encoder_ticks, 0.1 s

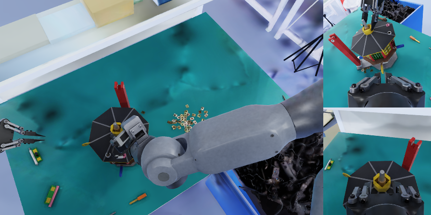R joints 42 68 -82 121 130 -4 51, 443 118 226, 57 42 -71, 59 -81 0, 47. L joints -65 -10 109 -82 -46 -31 72, 436 347 245, 9 -71 -70, -92 20 -32, 10. Camera 167 11 906, 45 -5 -89, -12 -99 0
2531,2823,1112,3424,3529,1999,2624,47,1313,1933,3286,1119,1526,1692,2869,10

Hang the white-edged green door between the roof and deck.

2566,2785,1134,3481,3565,1992,2646,47,1313,1933,3286,1119,1526,1692,2869,9
